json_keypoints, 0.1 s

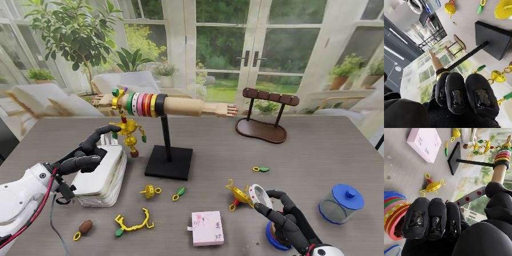R 333 -186 183, 56 83 -8, -67 50 55, 68, tips -43 -108 210, -29 -193 207, -10 -117 108, 4 -115 106, 15 -113 96. L 436 199 258, -11 -99 4, 99 -11 -8, 93, tips -66 102 194, -46 217 193, -8 129 111, 4 125 97, 20 119 86. Camera 87 -21 690, 73 2 -68, 2 -100 -1
{"right": {"points": [266.3, -285.4, 192.4, 362.5, -208.2, 158.7, 303.5, -164.0, 207.1], "thumb": [-43.1, -107.7, 209.8], "index": [-28.9, -193.1, 206.7], "middle": [-9.7, -117.4, 108.0], "ring": [4.2, -115.4, 106.4], "little": [15.1, -112.8, 96.4]}, "left": {"points": [448.9, 317.9, 253.6, 491.5, 192.3, 253.3, 379.6, 205.1, 262.5], "thumb": [-66.3, 102.3, 194.4], "index": [-46.2, 216.8, 192.6], "middle": [-8.1, 128.7, 111.0], "ring": [4.3, 125.1, 96.5], "little": [20.3, 118.7, 86.2]}}

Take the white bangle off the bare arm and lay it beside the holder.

{"right": {"points": [245.2, -288.2, 180.3, 336.0, -209.6, 139.7, 280.4, -166.4, 180.9], "index": [-29.5, -193.8, 206.7]}, "left": {"points": [449.0, 317.9, 253.7, 491.5, 192.3, 253.3, 379.6, 205.1, 262.6]}}
